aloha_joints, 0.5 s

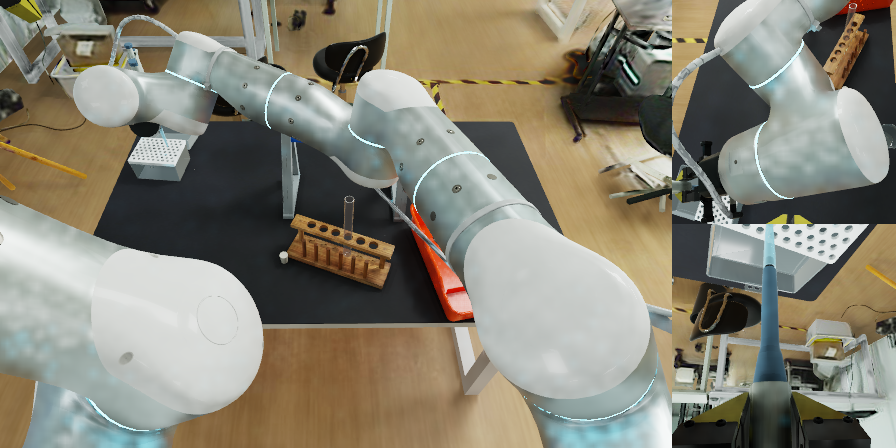R joints -125 -16 45 47 -151 36 -32, 968 463 227, 82 21 -54, -25 97 -1, 22. L joints 141 93 18 80 19 1 18, 720 471 540, 11 -30 -95, -99 -8 -8, 0. Camera 60 27 839, 63 -2 -77, -2 -100 1
[2.463, 1.617, 0.319, 1.392, 0.333, 0.014, 0.316, 0.00, -2.188, -0.274, 0.785, 0.817, -2.628, 0.632, -0.551, 0.26]

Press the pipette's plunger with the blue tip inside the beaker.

[2.463, 1.617, 0.319, 1.392, 0.333, 0.014, 0.316, 0.00, -2.159, -0.241, 0.792, 0.868, -2.613, 0.604, -0.571, 0.00]
